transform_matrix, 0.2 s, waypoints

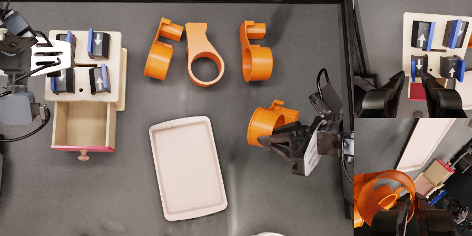R 71 -176 132, 19 80 -56, -56 56 61, 5. L 194 235 178, 0 0 -100, 4 -100 0, 28. Camera 0 3 833, 16 -2 -99, 0 -100 2
right matrix: -0.803 -0.563 0.194 0.071 -0.199 0.561 0.803 -0.176 -0.561 0.607 -0.563 0.132; gripper: 0.005
left matrix: 0.999 0.043 0.001 0.194 0.043 -0.999 -0.005 0.235 0.000 0.005 -1.000 0.178; gripper: 0.028

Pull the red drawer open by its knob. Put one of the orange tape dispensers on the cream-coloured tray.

right matrix: -0.499 -0.865 0.049 0.024 -0.368 0.263 0.892 -0.133 -0.784 0.427 -0.449 0.114; gripper: 0.000
left matrix: 0.999 0.044 0.001 0.194 0.044 -0.999 -0.005 0.235 0.001 0.005 -1.000 0.178
